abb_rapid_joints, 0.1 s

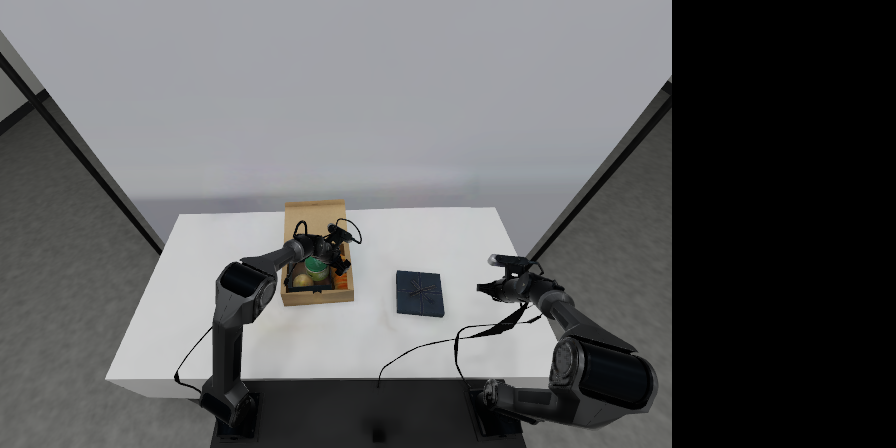R joints -22 82 -37 8 26 -16, 282 -389 172, 42 -8 -90, 17 99 -1, 7. L joints -27 121 -81 -14 27 33, 431 66 124, 35 -31 -88, 74 67 6, 83. Camera -123 48 966, 64 2 -76, 0 -100 -3
T_ROB_R: MoveAbsJ [-21.8,82.4,-36.5,8.0,25.9,-16.3], vmax, fine, tool0;
T_ROB_R: g_MoveTo 7.1;
T_ROB_L: MoveAbsJ [-26.9,121.1,-80.5,-14.1,26.6,33.3], vmax, fine, tool0;
T_ROB_L: g_MoveTo 82.7;

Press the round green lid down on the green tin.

T_ROB_L: MoveAbsJ [-22.1,119.9,-78.4,-16.7,24.9,37.0], vmax, fine, tool0;
T_ROB_L: g_MoveTo 89.2;
